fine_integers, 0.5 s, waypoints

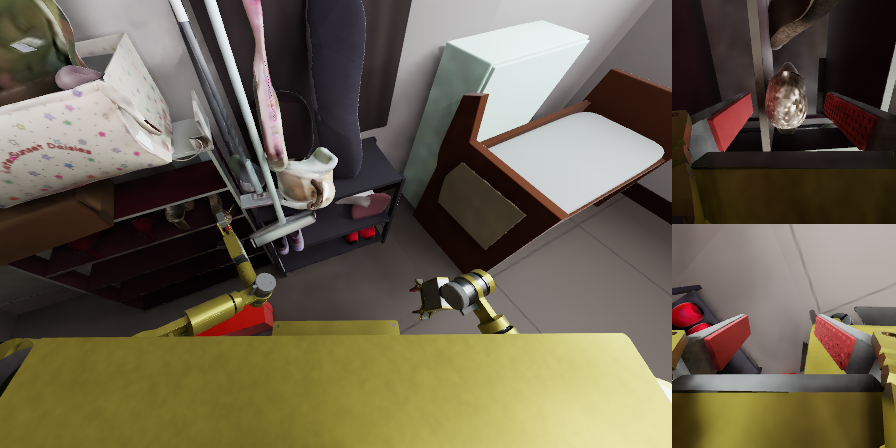R 298 -298 -288, 13 16 -98, -99 3 -13, 71. L 571 434 -135, 85 53 4, -2 -4 100, 77. Base. Camera 63 -2 596, 55 0 -83, -1 -100 0
29797,-29800,-28789,-20538,20888,341,7056,57149,43406,-13503,8990,15645,16463,7696,0,0,0

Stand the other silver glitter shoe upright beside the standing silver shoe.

29829,-29815,-28701,-20609,20815,291,7172,57351,43605,-13503,8989,15656,16450,7752,44,17,-7
